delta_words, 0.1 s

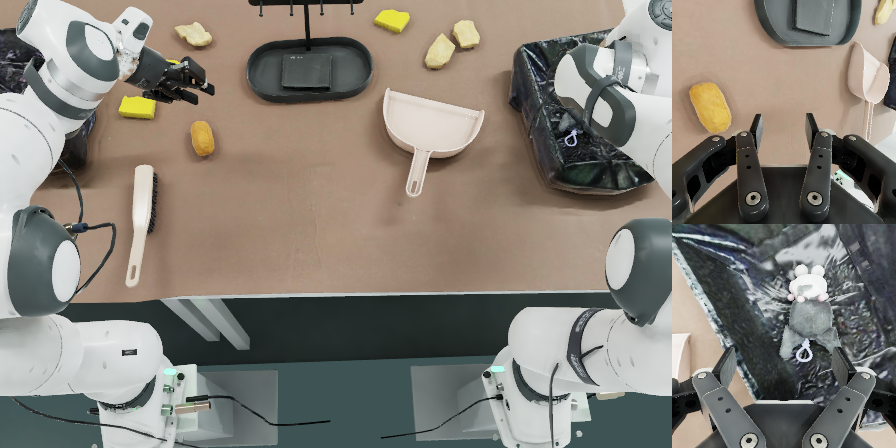R 511 1009 679, 4 97 25, 95 4 -30, 87. L -263 992 662, 61 79 11, 79 -61 3, 47. Camera 1163, 1 93 36, 100 -1 0

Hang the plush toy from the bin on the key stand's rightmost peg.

R right 18 down 18 near 1 tipright 1 open 1 L right 0 close 1
